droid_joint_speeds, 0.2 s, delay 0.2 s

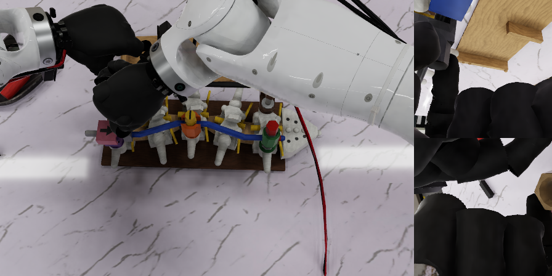R joints -26 -77 4 -69 -126 -28 -48, 433 140 139, 40 21 -89, 47 -88 0, 31, tips -19 -121 209, -10 -159 202, -24 -125 103, -9 -127 94, 10 -120 89. L joints 49 -44 -34 -77 41 -38 -7, 481 130 128, -36 -38 -85, 76 -65 -4, 10, tips 6 151 190, 4 160 183, -15 136 94, 0 135 82, 16 127 79. Camera 151 -2 700, 35 2 -93, 0 -100 -2

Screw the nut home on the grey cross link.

[0.00, -0.01, 0.01, 0.01, 0.01, -0.02, -0.02, 0.66, 0.000, 0.000, 0.000, 0.000, 0.000, 0.000, 0.000, 0.000, 0.000, 0.000, 0.000, 0.000, 0.000, 0.000, 0.000, 0.00, 0.00, 0.00, 0.00, 0.00, 0.00, 0.00, 1.00, 0.000, 0.000, 0.000, 0.000, 0.000, 0.000, 0.000, 0.000, 0.000, 0.000, 0.000, 0.000, 0.000, 0.000, 0.000]
